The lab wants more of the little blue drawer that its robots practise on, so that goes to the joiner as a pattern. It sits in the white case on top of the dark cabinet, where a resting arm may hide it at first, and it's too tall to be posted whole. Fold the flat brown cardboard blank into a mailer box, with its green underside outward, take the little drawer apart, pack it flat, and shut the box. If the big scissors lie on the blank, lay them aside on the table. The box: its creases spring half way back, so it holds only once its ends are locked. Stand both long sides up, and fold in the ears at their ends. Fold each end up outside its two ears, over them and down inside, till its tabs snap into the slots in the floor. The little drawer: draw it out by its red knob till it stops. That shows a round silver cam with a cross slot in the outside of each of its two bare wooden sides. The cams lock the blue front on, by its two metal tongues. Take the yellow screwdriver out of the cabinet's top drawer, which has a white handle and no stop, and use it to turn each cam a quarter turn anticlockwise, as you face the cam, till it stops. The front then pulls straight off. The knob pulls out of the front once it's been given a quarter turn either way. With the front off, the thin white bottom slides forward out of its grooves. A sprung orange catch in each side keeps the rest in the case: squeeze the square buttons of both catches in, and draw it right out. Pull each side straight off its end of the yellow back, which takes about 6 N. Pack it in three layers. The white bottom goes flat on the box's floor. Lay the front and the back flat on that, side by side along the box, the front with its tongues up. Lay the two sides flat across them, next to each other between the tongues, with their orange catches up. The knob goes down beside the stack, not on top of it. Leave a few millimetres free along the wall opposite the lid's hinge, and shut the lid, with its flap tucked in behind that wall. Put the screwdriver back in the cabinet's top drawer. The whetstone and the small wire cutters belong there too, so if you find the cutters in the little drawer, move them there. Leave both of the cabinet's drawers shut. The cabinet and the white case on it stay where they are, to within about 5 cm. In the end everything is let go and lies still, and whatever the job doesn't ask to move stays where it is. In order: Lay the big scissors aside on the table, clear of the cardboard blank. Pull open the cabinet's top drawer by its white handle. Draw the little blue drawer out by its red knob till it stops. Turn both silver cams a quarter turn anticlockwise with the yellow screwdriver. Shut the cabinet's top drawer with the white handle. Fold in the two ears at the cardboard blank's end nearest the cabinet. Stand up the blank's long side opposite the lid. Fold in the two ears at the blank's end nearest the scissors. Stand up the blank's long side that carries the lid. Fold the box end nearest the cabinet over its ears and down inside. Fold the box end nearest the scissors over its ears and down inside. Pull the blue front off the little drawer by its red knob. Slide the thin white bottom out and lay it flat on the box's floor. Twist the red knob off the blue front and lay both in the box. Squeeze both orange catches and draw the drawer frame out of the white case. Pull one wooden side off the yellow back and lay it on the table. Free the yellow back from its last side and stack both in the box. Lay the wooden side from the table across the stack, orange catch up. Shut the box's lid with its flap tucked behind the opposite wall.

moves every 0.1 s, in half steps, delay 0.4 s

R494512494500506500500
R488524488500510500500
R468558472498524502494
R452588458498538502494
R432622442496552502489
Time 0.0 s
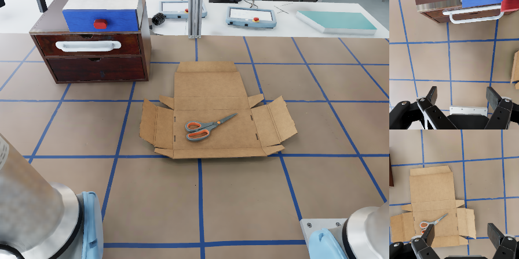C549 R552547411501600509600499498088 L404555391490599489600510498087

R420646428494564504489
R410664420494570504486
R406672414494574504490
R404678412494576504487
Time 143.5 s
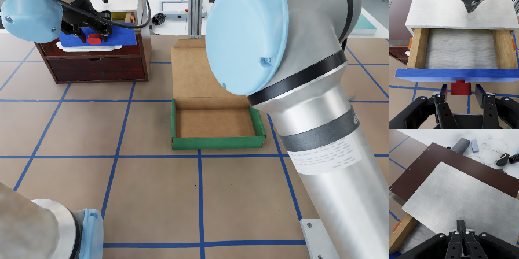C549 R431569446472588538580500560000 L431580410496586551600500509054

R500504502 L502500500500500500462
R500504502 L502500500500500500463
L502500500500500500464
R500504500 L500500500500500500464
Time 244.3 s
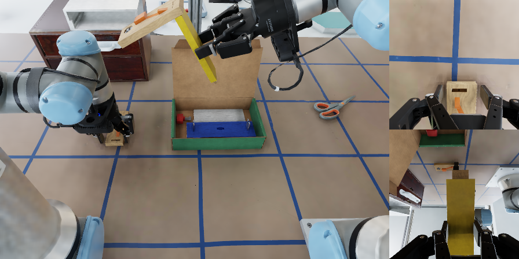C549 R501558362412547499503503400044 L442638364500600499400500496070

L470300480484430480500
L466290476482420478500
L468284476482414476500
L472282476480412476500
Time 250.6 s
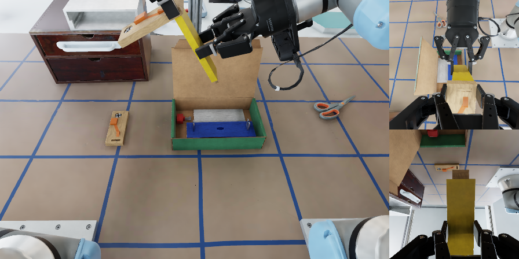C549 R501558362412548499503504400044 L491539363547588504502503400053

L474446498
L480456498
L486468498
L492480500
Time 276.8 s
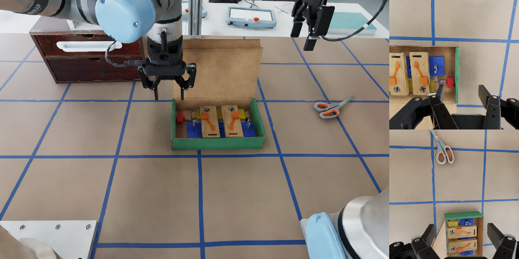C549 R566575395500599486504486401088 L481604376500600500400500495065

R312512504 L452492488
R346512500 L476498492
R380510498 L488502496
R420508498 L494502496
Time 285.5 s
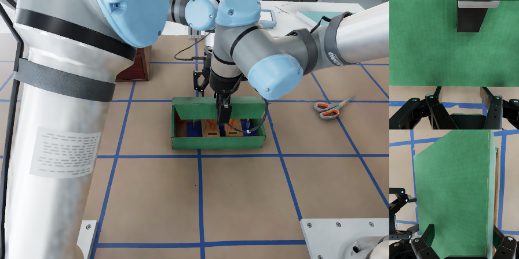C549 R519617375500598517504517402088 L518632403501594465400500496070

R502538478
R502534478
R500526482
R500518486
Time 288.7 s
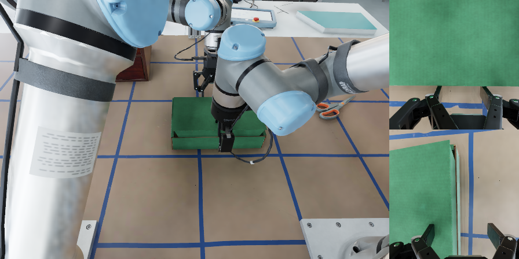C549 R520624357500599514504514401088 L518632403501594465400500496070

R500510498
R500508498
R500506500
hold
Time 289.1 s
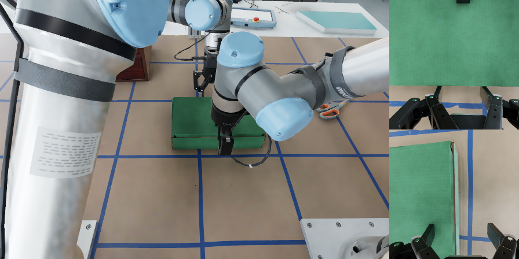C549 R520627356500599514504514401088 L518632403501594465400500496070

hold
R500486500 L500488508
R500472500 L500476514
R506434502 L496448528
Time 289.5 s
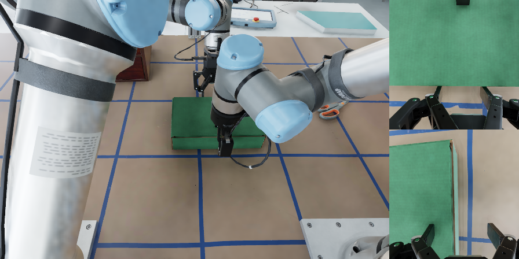C549 R520628356500599514504514401088 L518632403501594465400500496070

R508400504 L492422540
R534386514 L474394530
R558384522 L458374516
R598388536 L440350496
R630394546 L426332480
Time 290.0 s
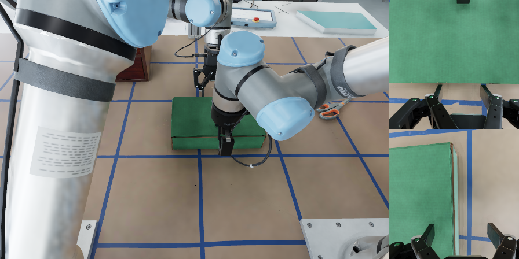C549 R520626356500599514504514401088 L518630404501594465400500496070

R654398554 L412332468502500500500
R670400558 L402334460504500500500
R670404558 L380358448512500500500
R666408556 L362376440522500500500
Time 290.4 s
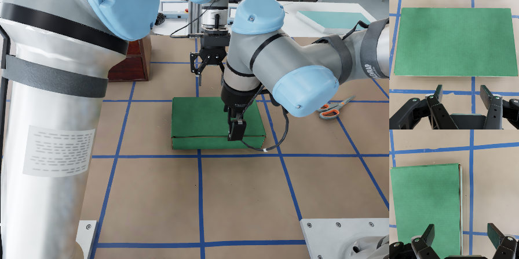C549 R526612358500599514504514401088 L514616406501594465400500496070

R636424546 L344396432530500500500
R608440536 L332410426536500502500
R570460524 L326418422538500502500
R542474514 L322424420538500502500
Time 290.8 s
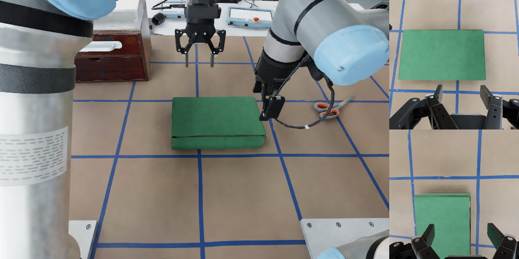C549 R546600365500599514504514401088 L503596402501594467400500496070

R522484508 L328430422536500502500
R510490504 L336434426536500502500
R504494502 L368448438528500502500
R502496502 L396460452524500502500
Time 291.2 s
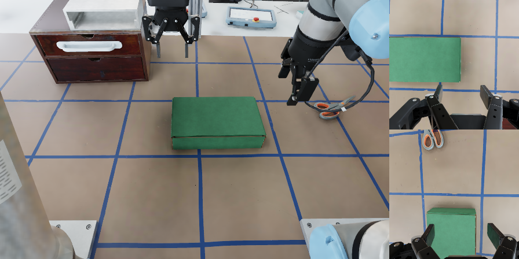C549 R560593370500599514504514401088 L484584394501598480400500496070

L432474468516500502500
L458486480510500502500
L476492488
L488496494
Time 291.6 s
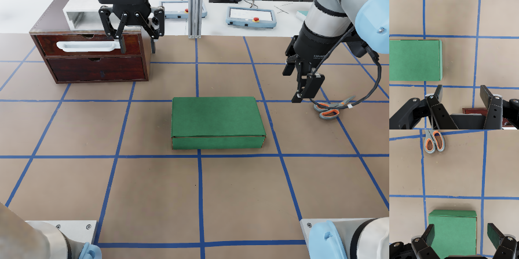C549 R562592370500599514504514401088 L464576386501600494400500496070

L492498496
L496500498
hold
hold
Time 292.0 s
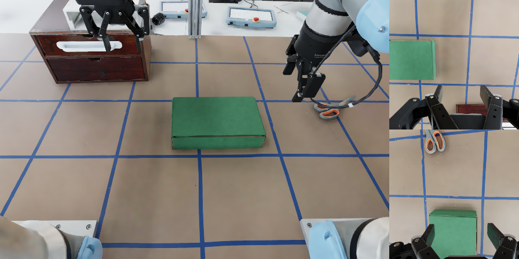C549 R562591371500599514504514401088 L458573383500600500400500496070

hold
hold
hold
hold
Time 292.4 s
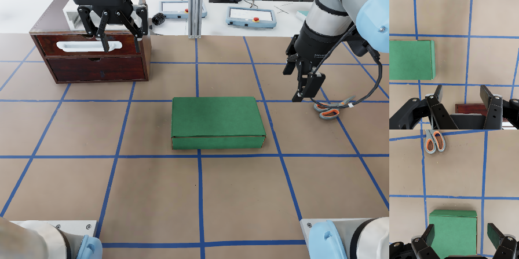C549 R562591371500599514504514401088 L457573382500600500400500496070

hold
hold
hold
hold
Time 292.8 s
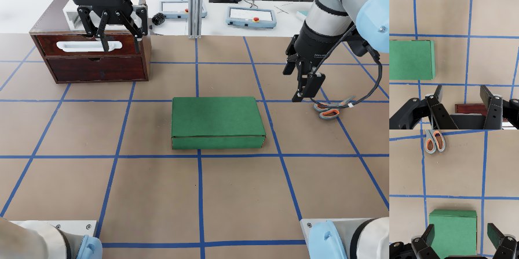C549 R562591371500599514504514401088 L457573382500600500400500496070

hold
hold
hold
hold
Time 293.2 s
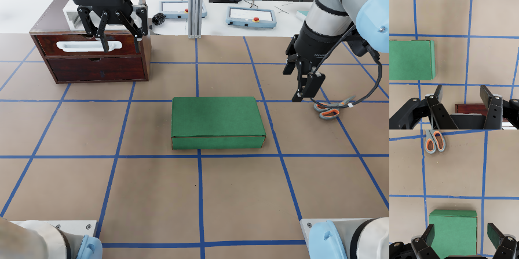C549 R562591371500599514504514401088 L457573382500600500400500496070

hold
hold
hold
hold
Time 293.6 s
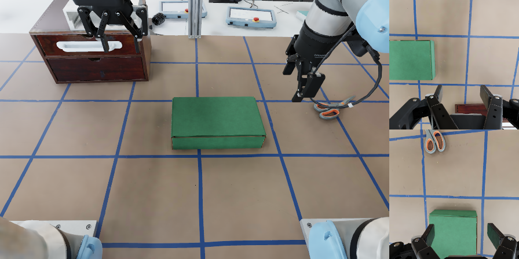C549 R562591371500599514504514401088 L457573382500600500400500496070

done
